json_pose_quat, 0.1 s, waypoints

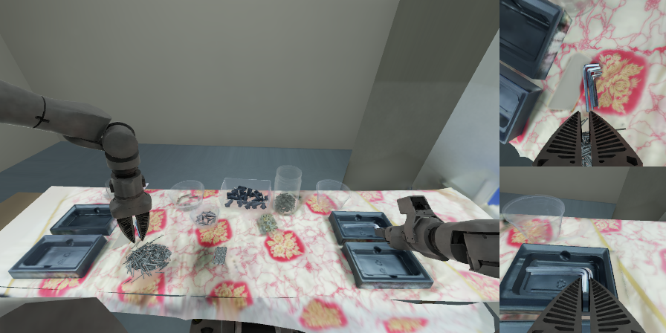R 195 -401 28, 68 -9 -73, -4 -100 9, 11. L 189 380 16, -9 13 -99, 50 -85 -16, 15. Base. Camera -233 26 557, 84 -1 -54, -1 -100 0
{"right": {"position": [0.195, -0.401, 0.028], "rotation": [0.049, 0.930, -0.003, 0.365], "gripper": 0.011}, "left": {"position": [0.189, 0.380, 0.016], "rotation": [0.074, -0.962, -0.262, 0.024], "gripper": 0.015}, "base": [0.000, 0.000, 0.000]}

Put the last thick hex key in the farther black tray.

{"right": {"rotation": [0.046, 0.930, -0.005, 0.364], "gripper": 0.000}, "left": {"position": [0.194, 0.388, 0.018], "rotation": [0.076, -0.962, -0.262, 0.023]}, "base": [-0.001, 0.001, 0.000]}
